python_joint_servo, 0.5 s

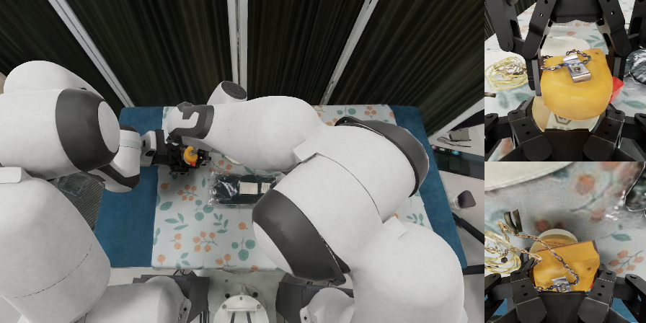R joints 41 33 -2 -113 48 146 30, 458 194 54, -13 41 -90, -96 -27 2, 62. L joints 9 30 7 -135 -82 117 118, 464 207 21, 22 -82 -53, -97 -26 -1, 71. Camera 86 17 859, 40 2 -91, 6 -100 0
right.servo_j([0.724, 0.574, -0.032, -1.964, 0.834, 2.546, 0.516])
right.gripper.move(0.062)
left.servo_j([0.155, 0.530, 0.127, -2.350, -1.427, 2.049, 2.061])
left.gripper.move(0.071)

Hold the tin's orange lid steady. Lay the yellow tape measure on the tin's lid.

right.servo_j([0.728, 0.615, -0.031, -1.922, 0.819, 2.566, 0.531])
right.gripper.move(0.022)
left.servo_j([0.152, 0.529, 0.129, -2.351, -1.427, 2.050, 2.061])
left.gripper.move(0.031)
